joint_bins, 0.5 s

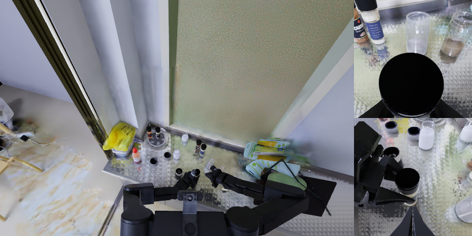R joints -51 62 94 -117 -59 -8 10, 351 -157 138, 48 67 -57, 80 -60 -2, 1. L joints 34 -17 -88 94 43 35 -12, 383 -102 62, 64 -65 -40, -71 -70 1, 37. Camera -110 68 1275, 64 -2 -77, 0 -100 3

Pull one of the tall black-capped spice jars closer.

116 113 115 141 103 103 169 61 134 124 130 140 128 132 118 61
